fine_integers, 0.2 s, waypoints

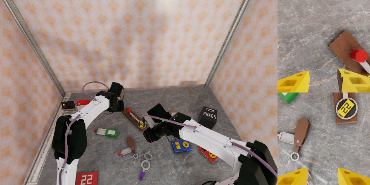R 284 -65 145, 31 33 -89, 56 -82 -11, 36. L 493 118 101, 43 -5 -90, -2 -100 5, 33. Camera -49 8 800, 69 -3 -72, -6 -100 -1
28417,-6453,14472,-27279,-8077,-5840,3610,49275,11793,10051,30126,-133,6851,3346

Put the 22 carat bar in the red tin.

32326,-5354,13840,-28887,-4793,-5191,3600,49964,13109,7951,30245,-235,6315,3276
